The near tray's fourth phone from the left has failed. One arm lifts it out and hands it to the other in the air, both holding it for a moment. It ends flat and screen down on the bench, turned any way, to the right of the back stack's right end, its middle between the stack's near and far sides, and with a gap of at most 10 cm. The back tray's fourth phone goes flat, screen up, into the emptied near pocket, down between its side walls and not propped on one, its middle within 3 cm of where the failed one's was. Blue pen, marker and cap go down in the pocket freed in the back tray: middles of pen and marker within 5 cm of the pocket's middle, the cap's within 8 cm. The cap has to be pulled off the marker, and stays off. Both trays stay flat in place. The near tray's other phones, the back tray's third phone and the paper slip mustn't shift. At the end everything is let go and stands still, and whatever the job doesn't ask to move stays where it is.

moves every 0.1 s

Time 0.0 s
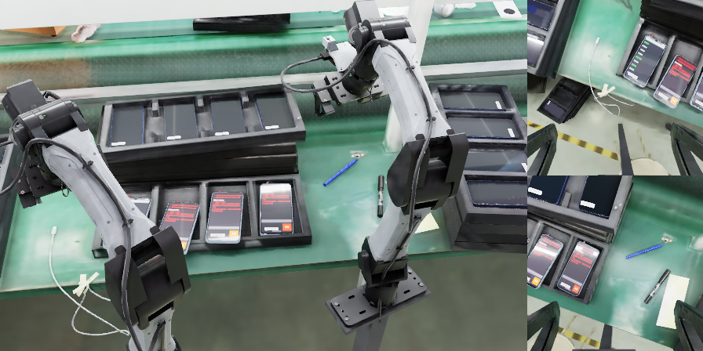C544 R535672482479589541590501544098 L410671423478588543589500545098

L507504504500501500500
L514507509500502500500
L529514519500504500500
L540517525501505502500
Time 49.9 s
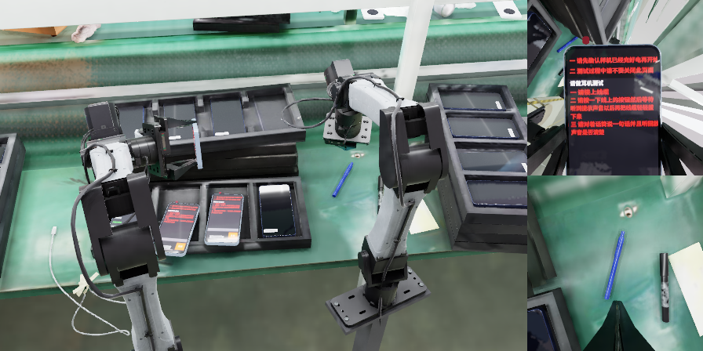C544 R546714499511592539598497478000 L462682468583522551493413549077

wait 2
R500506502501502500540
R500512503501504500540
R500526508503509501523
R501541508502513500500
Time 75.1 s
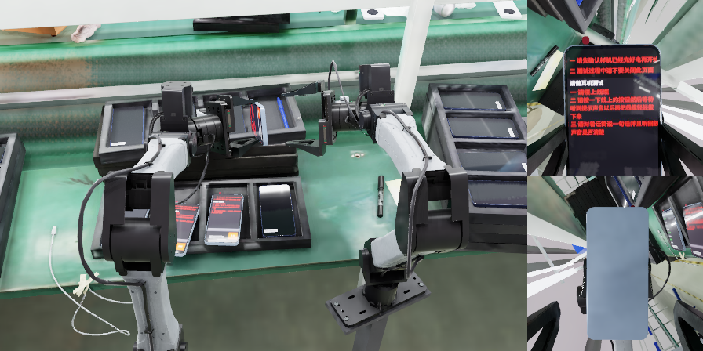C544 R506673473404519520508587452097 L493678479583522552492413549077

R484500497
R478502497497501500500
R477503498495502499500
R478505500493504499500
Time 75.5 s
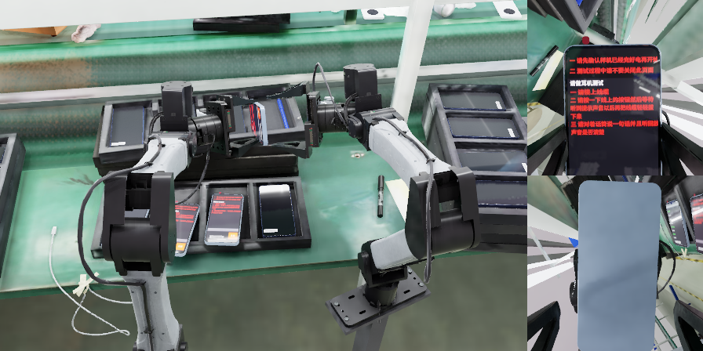C544 R498672470403518516509588454097 L493678479583522552492413549077

R482504502495505499500
R485504503495505499500
R491504505496505499500
R494503506497505499500
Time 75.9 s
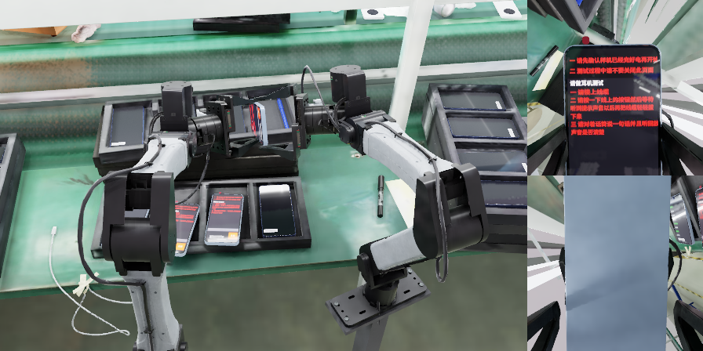C544 R493672469403518517508587452097 L493678479583522552492413549077

R497503506498504499500
R499503505498503499500
R500503505498502499500
R500503504
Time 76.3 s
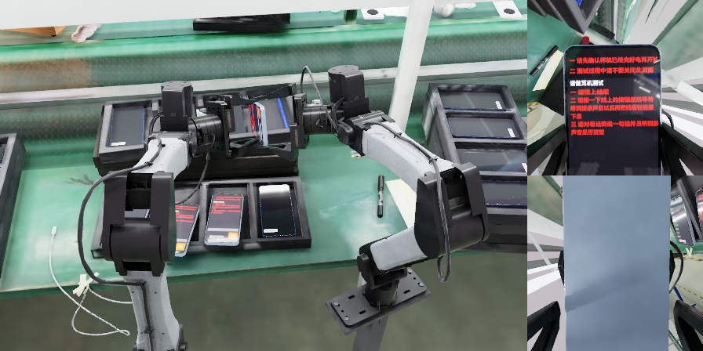C544 R492673470403519518508587451097 L493678479583522552492413549077

R500502504
R500502504
R500502504
R500502503
R500500502
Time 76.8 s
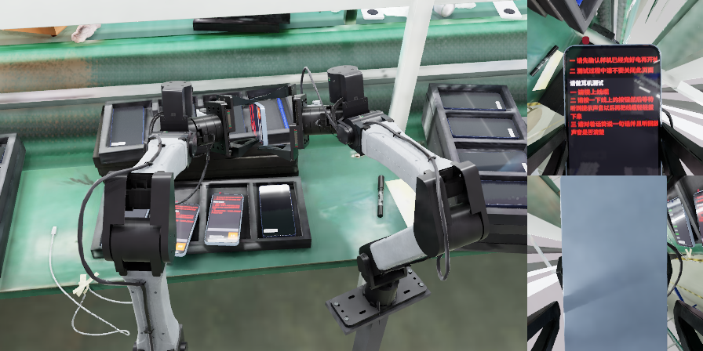C544 R492673470404520519508586450097 L493678479583522552492413549077

hold
hold
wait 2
R500498500
R500498500
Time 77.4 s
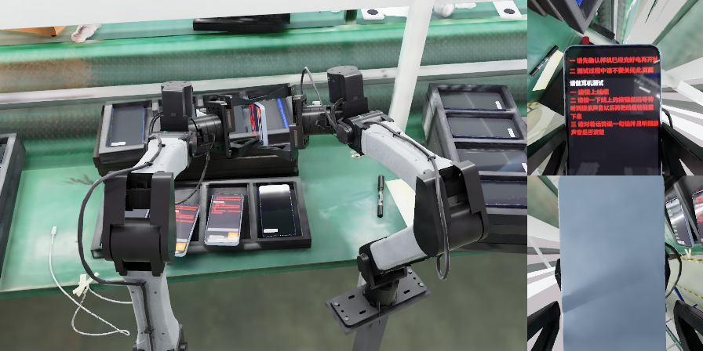C544 R492674470404520519508586450097 L493678479583522552492413549077

R500498500501501500460
R500498500501501500460
R500498500501500500473
R500498499501500500474
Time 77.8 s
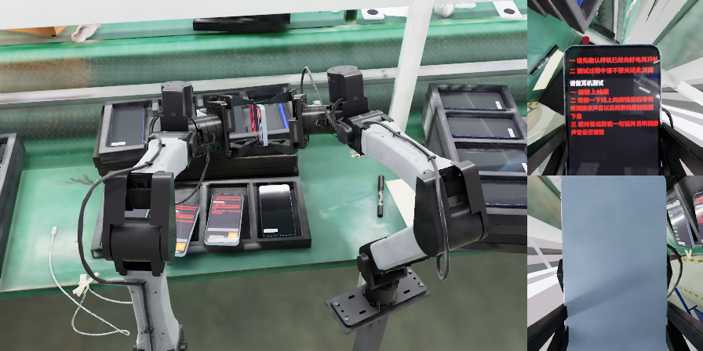C544 R492674471404520519508586450077 L493678479583522552492413549077

R500498499501500500474
R500498500501500500474
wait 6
L499500500500500501522
L499500500500500501522
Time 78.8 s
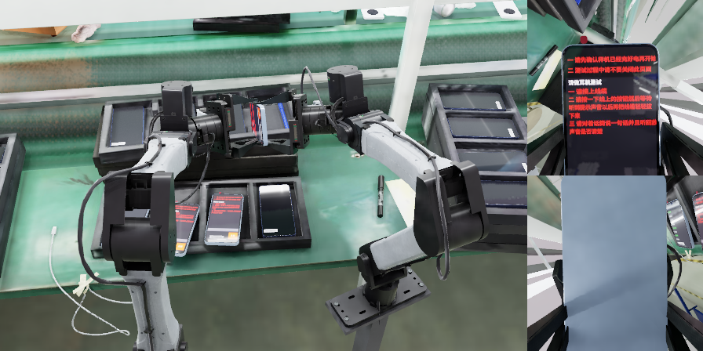C544 R492674471404521520508586449077 L493677479583521552492413548089

L499500499500500501517
R500498499 L499506498
R500497498 L499507499
R500498498 L499506499
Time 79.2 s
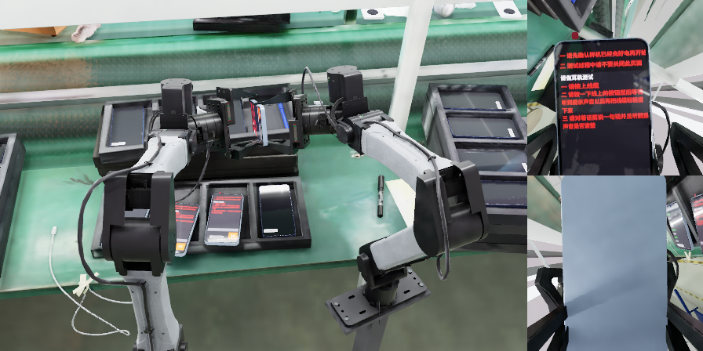C544 R493674471404521521508586449077 L493676479583521551493412548097

R500498498 L499505499
R500498498 L499504499
R500498498 L494504499
R500498498 L489503498
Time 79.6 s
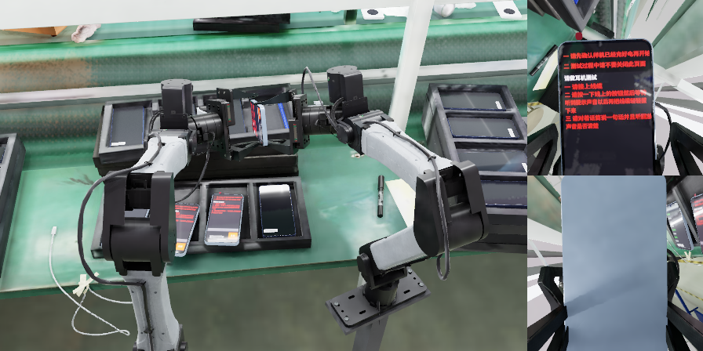C544 R493674471404521520508586449077 L493677479583522551494413548097

R506498499 L477503494
R513499501 L464502491501498500500
R523503505502498496490 L457500481506495502500
R532507509504497491490 L459500469510494503500
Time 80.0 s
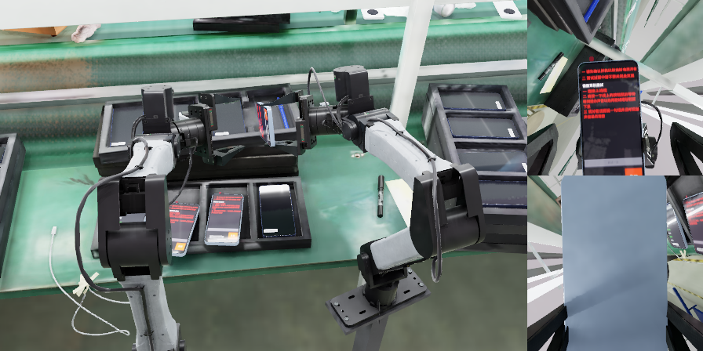C544 R498676471405525519511583446077 L482678476581522555492412547097

R534509515512493484490 L465500460514492506495
R533512521519489478490 L468501456517489507495
R533516525526485474490 L474503463515490507480
R534519529531483471490 L478505473511490506482
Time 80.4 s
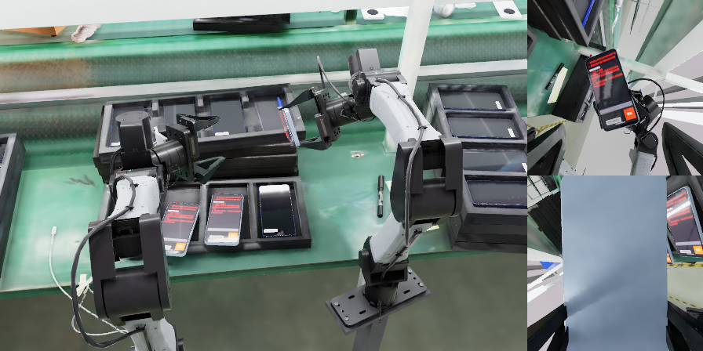C544 R508680475411543513530579446077 L474676463575516564494405531084

R537524531532483468490 L484508487505492504475
R539528530529484465490 L488509495502494502482
R541532529524485463490 L490507500500495501478
R543534527520487462490 L491506501500496501486
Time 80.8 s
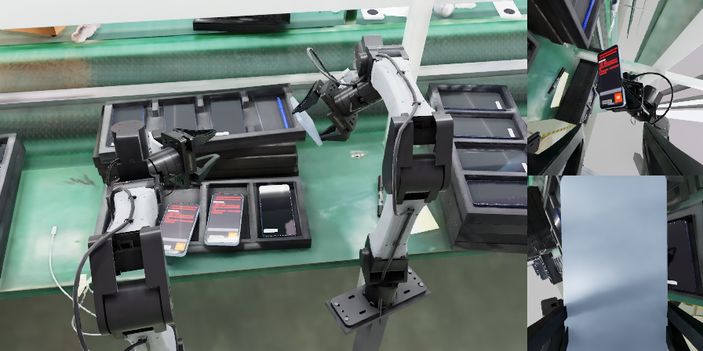C544 R519686485429569517566572479077 L472677460573515567496403526048

R546535527517488462490 L492506501500496501494
R548535525515489461490 L493506501499496501500
R549534525514490461490 L493506501499496501500
R550534525514491461490 L494504501499497500500
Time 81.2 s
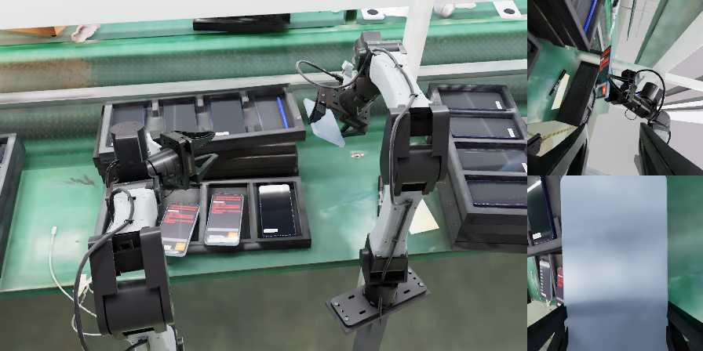C544 R531695493456586525589546500077 L471678460571515568496403526045

R549534526513492461490 L496503500
R548539523510493461490 L498502500
R541553520505495466490
R532562520501496472490
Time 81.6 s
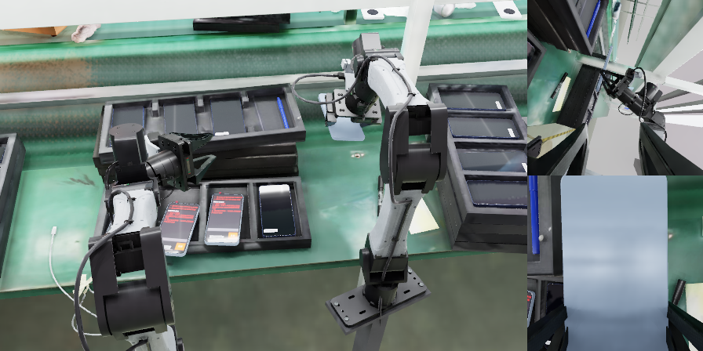C544 R543702504482589541598513513077 L470678460570516569496404526045

R518574519496498480490
R509581519494500487490
R504582516492501491490
R502580512491502494490
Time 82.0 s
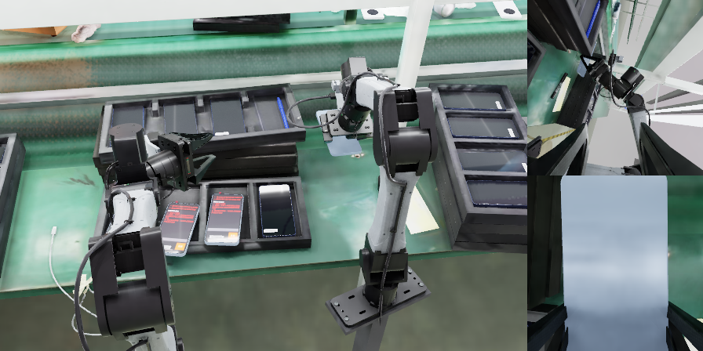C544 R544724515490590543599503516077 L470678460570516570496404526045

R502570505492502495490
R503562498493502496490
R505550491493502496490
R506543488493503496490
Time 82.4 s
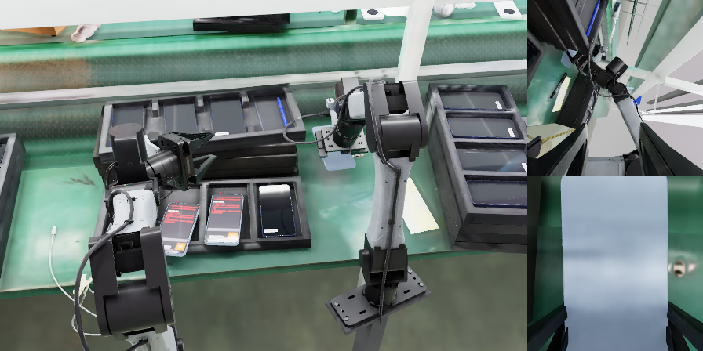C544 R543738519491591541599503516077 L470678460570516570496404526045

R506537487494503496490
R506533487494502496490
R506529486494502497490
R506526486494503497490
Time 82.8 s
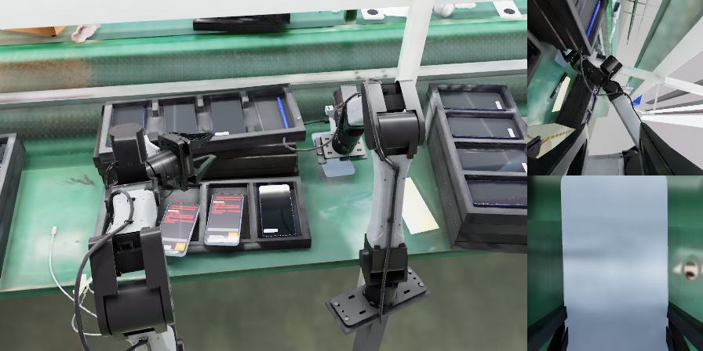C544 R543743519491590542599502516077 L470678460570516570495404527045

R506522486494502497490
R506520486494502497490
R506519487494503497490
R506519487494503497490
R506518487494502497490
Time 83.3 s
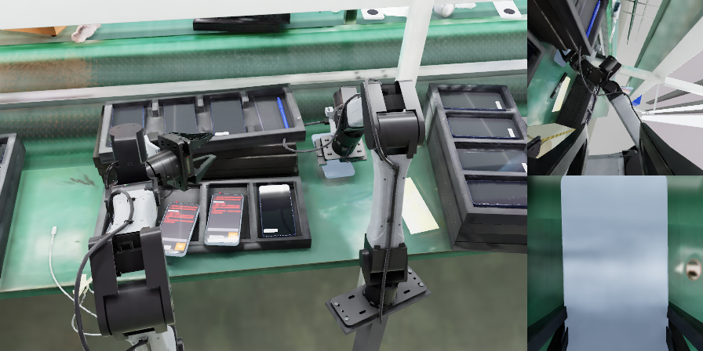C544 R543744519491591541599502516077 L470678460570516570495404527045

R506518487494502497490
R505516489495502497490
R504509493497502498490
R502504497
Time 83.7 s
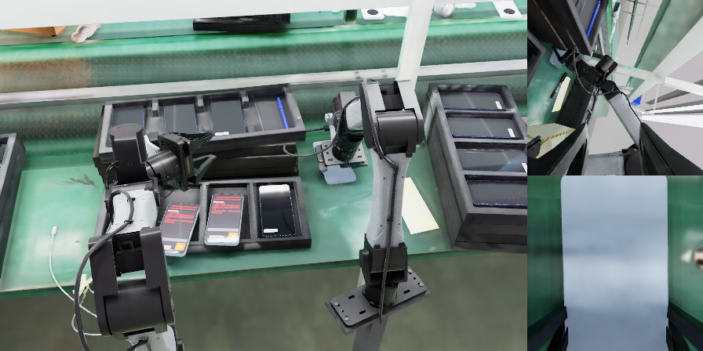C544 R544748517493592538599501516077 L470678460570516570495404527045

R502504497
R501503497
R501503497
R501503497
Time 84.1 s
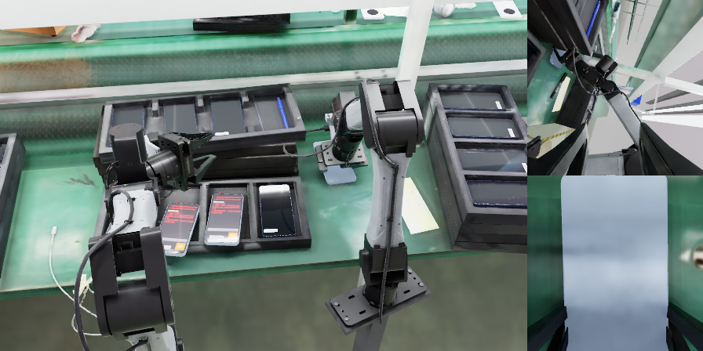C544 R544748517494592538599500515077 L470678460570516570495404527045

R501503497
R501503497
R501503497
R501503497498500500518
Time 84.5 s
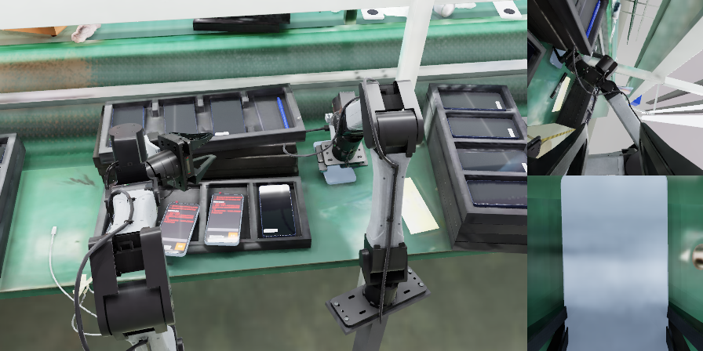C544 R544748517494592538599500515078 L470678460570516570495404526045

R501503497498500500518
R501503498499500500515
R501503498
R501503498
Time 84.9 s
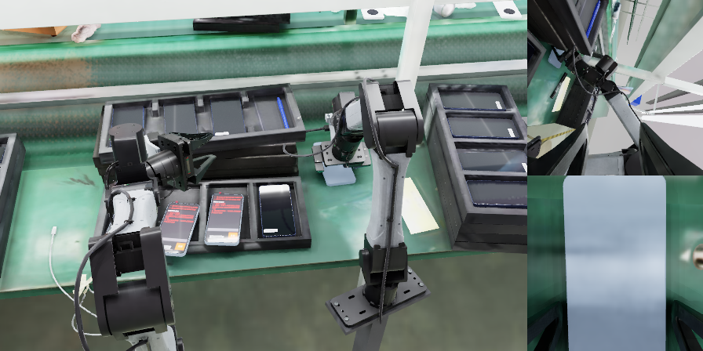C544 R544748517494592538599500515093 L470678460570516570495404526045

R501503498
R501501499
R501499501
R500492502500500500500
R500485504
R503475501501501500500
R505465498503503500500
R514457486507507501500
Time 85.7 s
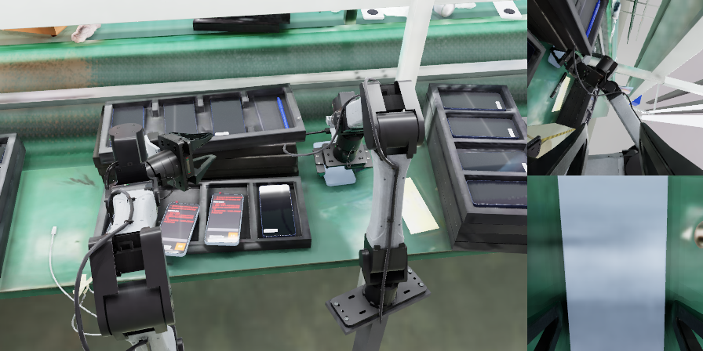C544 R545746512495594533599500513094 L470678460570516569495404526045

R523451477511512501500
R536457461513517500500
R543465454513521500500
R543476455512520499461
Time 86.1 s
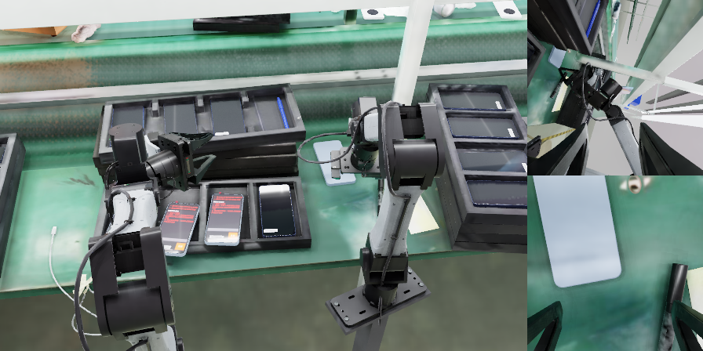C544 R556737496502591541600500496084 L470678460570516569495404526045

R539481461513518499461
R530491471510512499463
R523500477508507499481
R515501488506502499491
